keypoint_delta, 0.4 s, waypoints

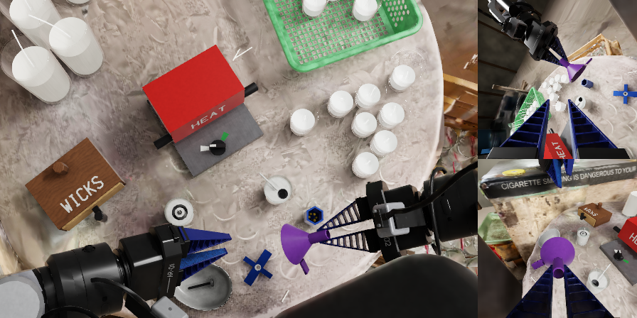R 129 851 55, -90 40 -20, -21 2 98, 16. L -22 781 35, 89 41 22, -20 76 -62, 28. Camera 1044, 0 98 20, 100 0 0

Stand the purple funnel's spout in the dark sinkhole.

R483502513498476487497461451 L502501500502495502500502497
